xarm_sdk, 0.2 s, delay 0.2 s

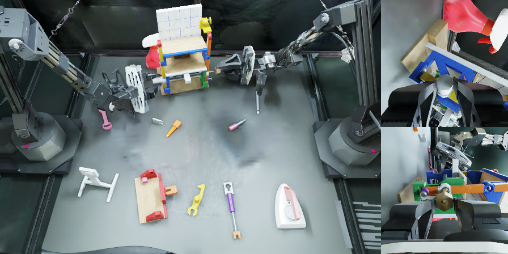R 273 -77 83, -22 97 0, 1 1 100, 24. L 220 128 84, 76 -54 -35, 49 12 87, 19. Camera -428 0 810, 54 2 -84, 2 -100 -1
right.set_servo_cartesian([273.5, -77.3, 82.5, 90.2, -0.9, -167.0])
right.set_gripper_position(331)
left.set_servo_cartesian([220.2, 128.2, 83.9, 112.1, 20.9, 62.8])
left.set_gripper_position(270)

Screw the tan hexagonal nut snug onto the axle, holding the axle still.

right.set_servo_cartesian([270.1, -74.3, 83.5, 90.2, -0.6, -166.6])
right.set_gripper_position(0)
left.set_servo_cartesian([220.2, 128.1, 83.8, 112.1, 21.0, 62.8])
left.set_gripper_position(0)
